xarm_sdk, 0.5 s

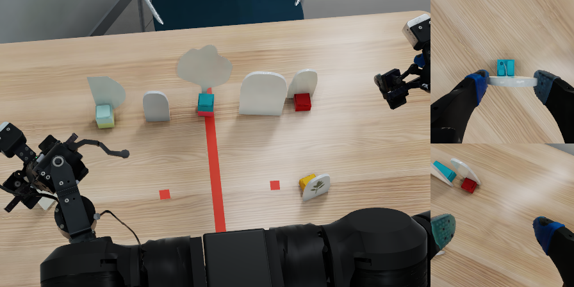R 392 -342 223, 63 26 -74, 39 -92 0, 76. L 309 311 132, 38 43 -82, 75 -66 0, 47. Camera -154 39 1120, 44 -5 -90, -11 -99 0
right.set_servo_cartesian([391.5, -341.5, 223.2, 179.9, -42.7, 22.7])
right.set_gripper_position(703)
left.set_servo_cartesian([309.2, 310.9, 131.8, -179.7, -35.2, 48.3])
left.set_gripper_position(430)

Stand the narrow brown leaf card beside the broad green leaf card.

right.set_servo_cartesian([391.4, -341.7, 222.9, 180.0, -42.6, 22.7])
right.set_gripper_position(704)
left.set_servo_cartesian([339.6, 306.6, 153.4, -179.9, -36.4, 40.3])
left.set_gripper_position(7)
